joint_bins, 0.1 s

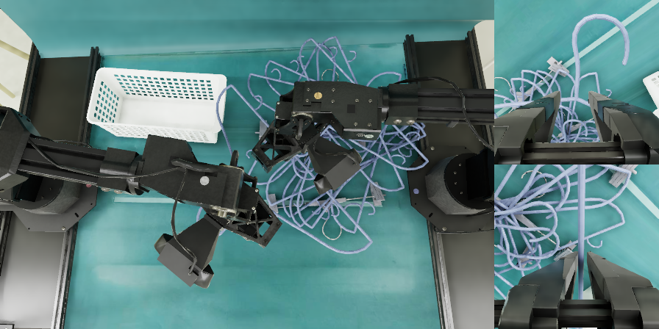R joints -7 10 1 0 80 -136, 52 -68 182, 0 -1 -100, -63 77 -1, 3. L joints -10 17 -19 1 92 117, -76 31 235, 1 1 -100, 60 80 1, 24. Camera -144 5 799, 26 1 -97, 0 -100 -1

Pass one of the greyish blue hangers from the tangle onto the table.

128 128 128 128 128 128 0 128 128 128 128 128 128 106
